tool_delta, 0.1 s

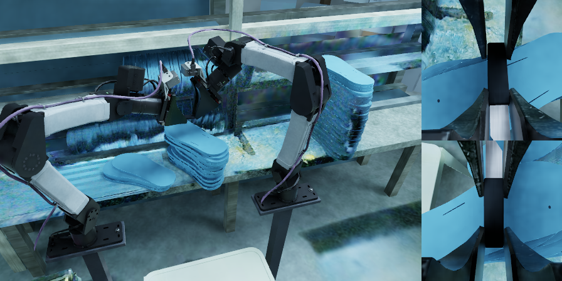R -46 530 833, -73 58 -35, -42 2 91, 17. L -87 535 814, 86 33 39, 42 -2 -91, 17. Camera 780, 0 61 79, 100 0 0

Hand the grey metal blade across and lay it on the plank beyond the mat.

R500502500499500499483 L509497500501502502483
